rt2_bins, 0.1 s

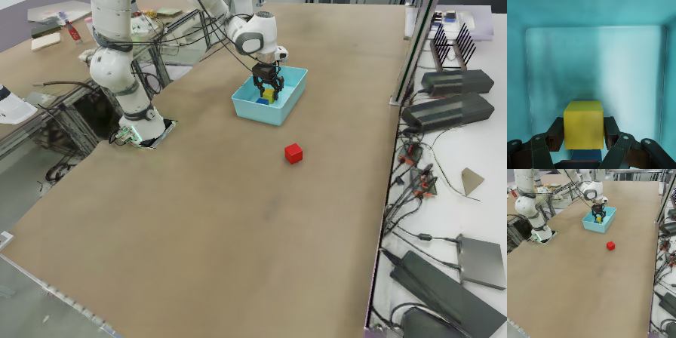R 436 379 28, -3 2 -100, 100 -4 -3, 51. Camera 886 -596 734, -35 56 -75, 90 41 -11

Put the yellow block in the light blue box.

0 128 128 128 128 128 128 0
